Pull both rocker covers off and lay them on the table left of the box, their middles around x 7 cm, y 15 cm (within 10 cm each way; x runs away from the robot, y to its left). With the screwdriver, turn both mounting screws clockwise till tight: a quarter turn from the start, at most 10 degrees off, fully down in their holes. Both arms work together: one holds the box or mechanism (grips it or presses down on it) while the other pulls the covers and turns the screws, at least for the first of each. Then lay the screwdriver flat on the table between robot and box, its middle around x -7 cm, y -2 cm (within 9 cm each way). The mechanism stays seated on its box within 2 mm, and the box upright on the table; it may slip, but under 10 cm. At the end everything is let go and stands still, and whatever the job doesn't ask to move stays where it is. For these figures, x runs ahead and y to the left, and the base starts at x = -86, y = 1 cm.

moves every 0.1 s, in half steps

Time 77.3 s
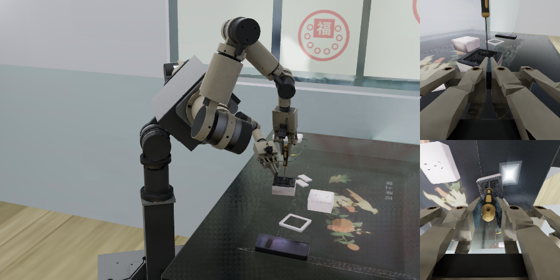C520 R571673685510597524409500541020e520554642 L565702703519527406402501480000e500699814

R500494502500484502490 L500506502
R500486502500482500490 L500506502
R500480502500482500490 L500506500
R501488506500474500490 L498506500
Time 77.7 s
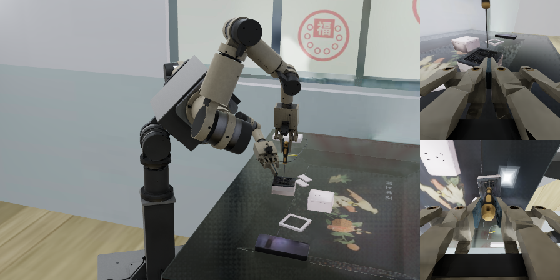C520 R571670685507597524405499530020e521553640 L565702703519527406402500481000e500699814

R502500509502466500490 L498504500
R502504511502466500490 L500504500
R499502512500466500490 L500506502
R501502513500464500490 L498506502
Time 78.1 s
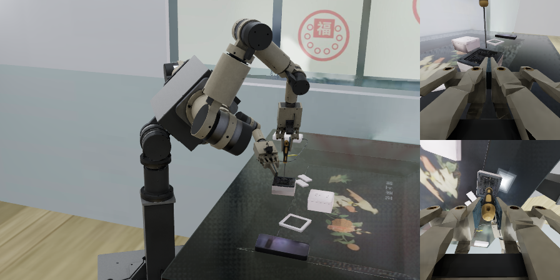C520 R571670687500597526400500500020e529554637 L565702703519527406402500481000e500699814

R501502515502464500490 L498506500
R501502516502464500490 L500506500
R503504515502464500490 L500504500
R501504515502466500490 L500504502
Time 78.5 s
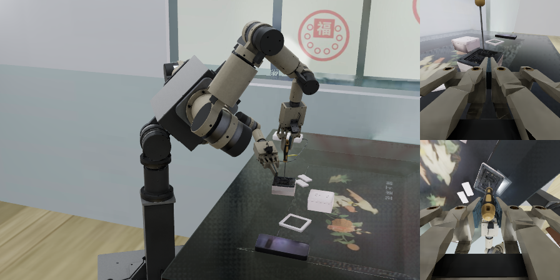C520 R572670690493596526403500475020e536556636 L565702703519527406402500481000e500699814

R501502516500466500490 L498506502
R503502517500466500490 L498506500
R501504515500468502490 L500506500
R500504510500480502490 L500506500
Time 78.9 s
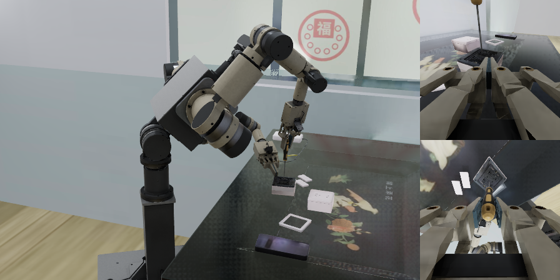C520 R572670694486596523414500449020e542559638 L565702703519527406402500480000e500699814

R502504511502482500490 L498504502
R502502511502476500490 L498504502
R500502508500478500490 L500506500
R500502508500478500490 L500506500
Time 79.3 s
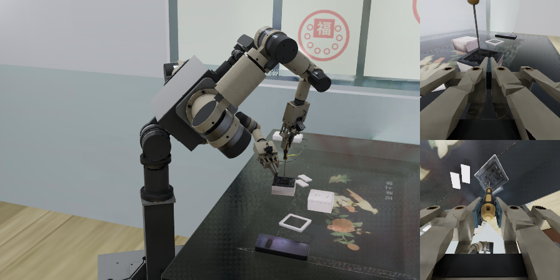C520 R572670696483596521423500436020e546561639 L565702703519527406402500480000e500699814

R500502508500478500490 L498506500
R500504508500480500490 L500506500
R501504506500484500490 L500504502
R501502506500486500490 L498504502
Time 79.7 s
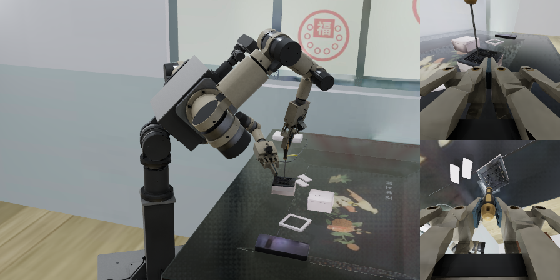C520 R572670697480596518433500425020e549563641 L565702703519527406402501481000e500699814

R501502506500484500490 L500506500
R501504506502484500490 L500506500
R501504504502486500490 L498506502
R499502504500488502490 L498506502
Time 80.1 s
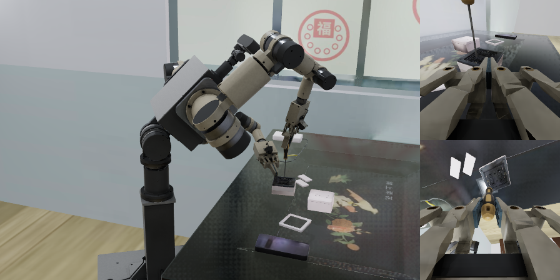C520 R572670698478596517442501418020e551565642 L565702703519527406402500480000e500699814

R499502504500486502490 L500504500
R501504504500484500490 L500504500
R501504504500484500490 L498506500
R499504504500482500490 L498506500
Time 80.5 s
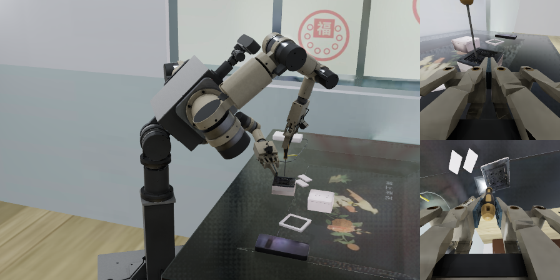C520 R572671699476596513453501412020e553567644 L565702703519527406402501480000e500699814

R499504504500488500490 L500506502
R500504502500482500490 L500506502
R498506500500468500490 L500504500
R498508500502464500490 L500504500
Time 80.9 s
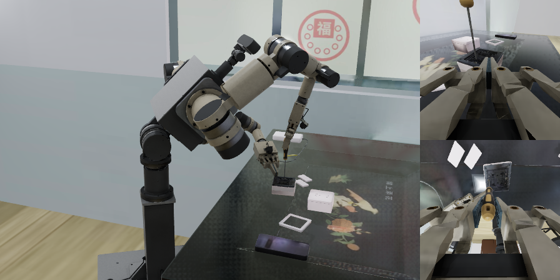C520 R572671699474596509471501404020e554569646 L565702703519527406402500481000e500699814

R500506500502464500490 L498506500
R500504502500480500490 L498506502
L500506502
L500506500
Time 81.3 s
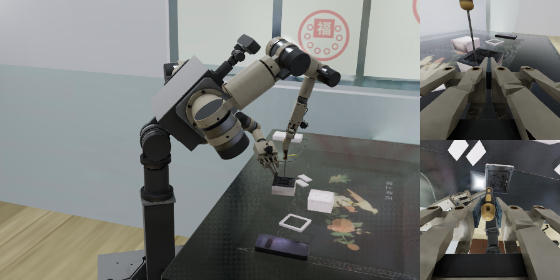C520 R572672699474596506483501402020e556571648 L565702703519527406402500481000e500699814

L498504500
L498504502
L500506502
L500506500
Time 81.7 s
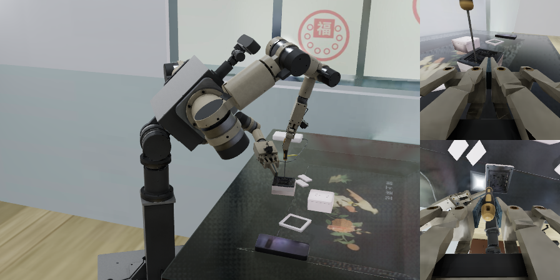C520 R572672699474596506483501402020e556571648 L565702703519527406402500481000e500699814

L500506500
L500506500
L498504500
L498504502
L500506502
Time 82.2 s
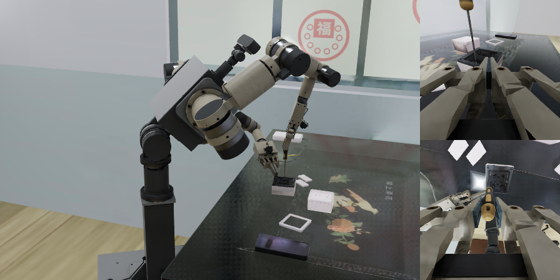C520 R572672699474596506483501402020e556571648 L565702703519527406402501481000e500699814

L500506500
L500506500
R502502500500504502490 L500506502
R504502503498506502490 L498504502
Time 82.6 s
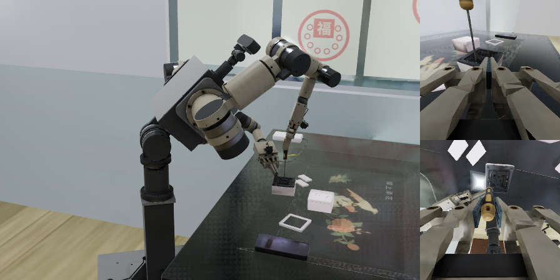C520 R572672699473596506481501402020e556571648 L565702703519527406402500481000e500699814

R504502503 L498504500
R502502502498504500490 L500506500
L500506500
L498506502
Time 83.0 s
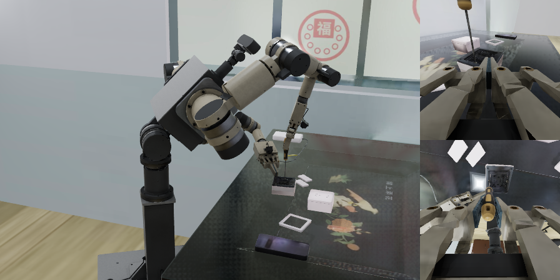C520 R573672699474596505480500402020e556571649 L565702703519527406402500481000e500699814

R500504500 L498506502
R500506500 L500504500
R500506500 L500504500
R500506500 L500506500
R500508500 L500506502
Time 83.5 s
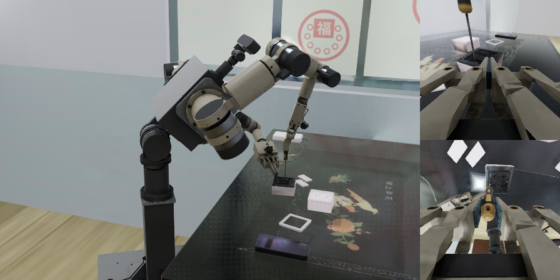C520 R573673699474596505479500402020e556571649 L565702703519527406402500481000e500699814

R500508500 L498506502
R500506500 L498506500
R500504500 L500504500
L500504502
L498506502
L498506500
L500506500
L500506500
L498504502
L498504502
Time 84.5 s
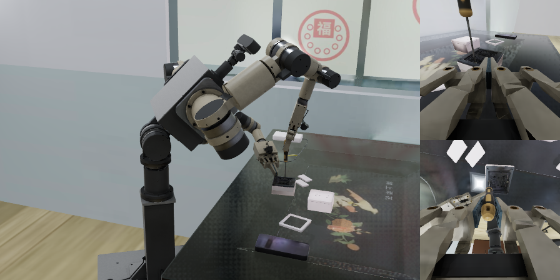C520 R573674700474596505479500402020e556572649 L565702703519527406402501481000e500699814

L500506500
L500506500
L500506500
L500506502
L498504502
L498504500
L500506500
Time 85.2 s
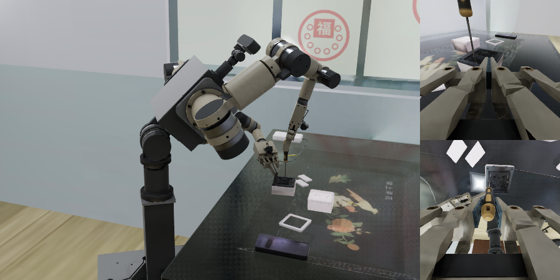C520 R573674699474596505479500402020e556572649 L565702703519527406402501481000e500699814

L500506500
R500502500500516502490 L498506502
R500502500500532502490 L498506502
R502502500500534500490 L500504500
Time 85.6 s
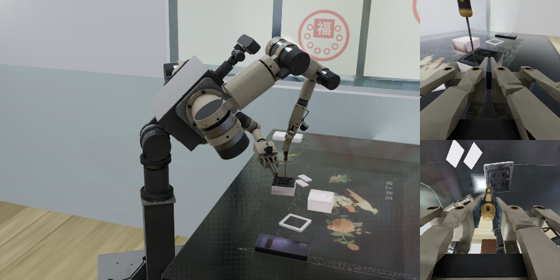C520 R573674700474596509467500406020e556571648 L565702703519527406402500480000e500699814

R502500500500534500490 L500504500
R502500498500534500490 L500506500
R500502500500536500490 L500506502
R500500500500536500490 L498506502
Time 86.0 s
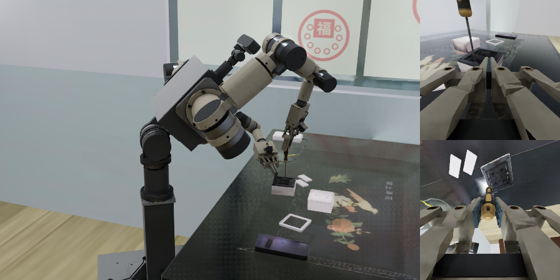C520 R573673700478596516440500420020e552567645 L565702703519527406402500480000e500699814

R502500498500534500490 L498506500
R502502498500534500490 L500504500
R502502500500534500490 L500504502
R502500500500536500490 L498506502
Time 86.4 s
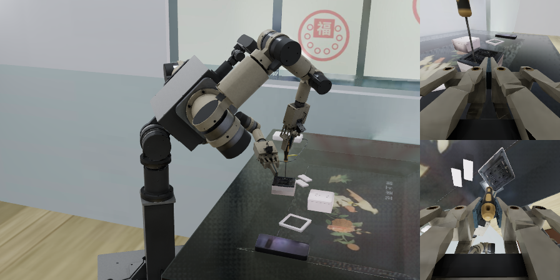C520 R573673700484596522420500440020e548563643 L565702703519527406402501480000e500699814

R502500498500536500490 L498506500
R500502498500534502490 L500506500
R500502498500534502490 L500506500
R502502498500534500490 L498506500
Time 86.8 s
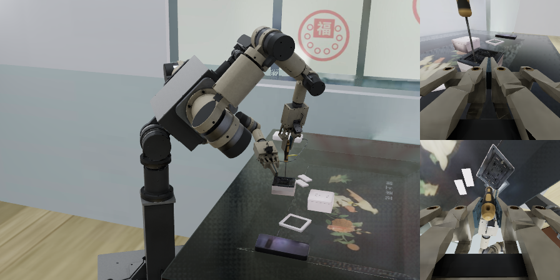C520 R574673700490596526407500464020e543561643 L565702703519527406402500480000e500699814

R500502498500534500490 L498506502
R500502498500536500490 L500504502
R500502498500536500490 L500504500
R500502498500534500490 L498506500
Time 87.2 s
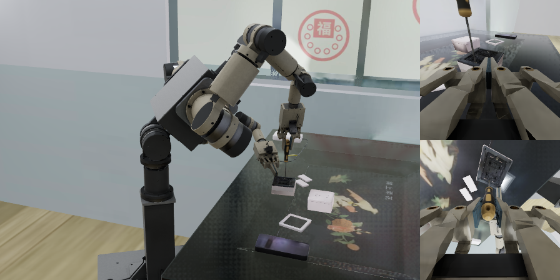C520 R574673700498596528400500492020e536558644 L565702703519527406402501481000e500699814

R500502498500534500490 L498506500
R500502498500534502490 L500506500
R500502498500536502490 L500506502
R500502498498536500490 L498506502
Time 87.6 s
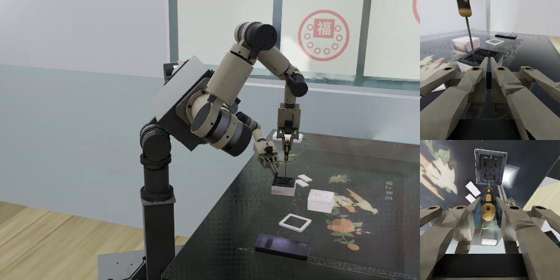C520 R574673699505596527402500519020e529557647 L565702703519527406402500480000e500699814

R500502498498534500490 L498506500
R500502498500534500490 L500506500
R498502498500534500490 L500506500
R498502498500518500490 L498504500
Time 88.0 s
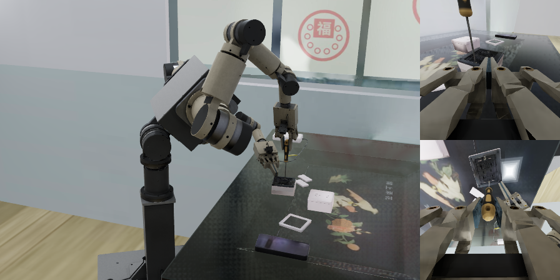C520 R574673699512596525410500543020e522557651 L565702703519527406402501480000e500699814

L498504502
L500506502
L500506500
L498506500
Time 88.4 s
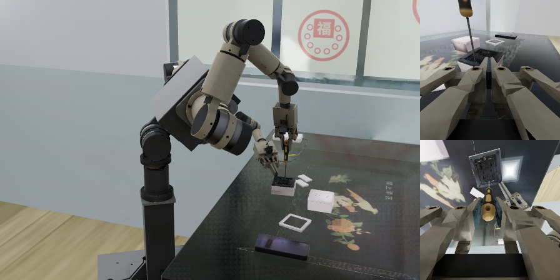C520 R574673699512596525410500543020e522557651 L565702703519527406402501480000e500699814

L498506500
L500506500
L500506500
L498506500
L498506500
L500506502
L500504502
L498504500
R500500500500492500490 L498506500
R500496500500484500490 L500506500
R500488502500484502490 L500506500
R500480502500484502490 L498506500
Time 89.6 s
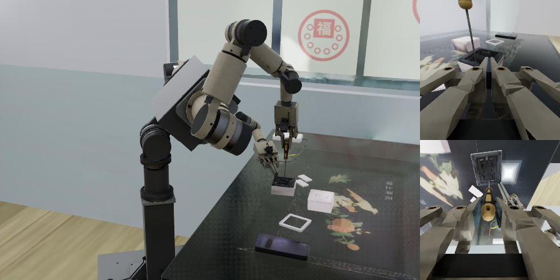C520 R574672699509596526406500535020e523557649 L565702703519527406402500480000e500699814

R502478500500490500490 L498502500
R502478500 L498500502
R502478498 L498498502
R502480498 L500496500
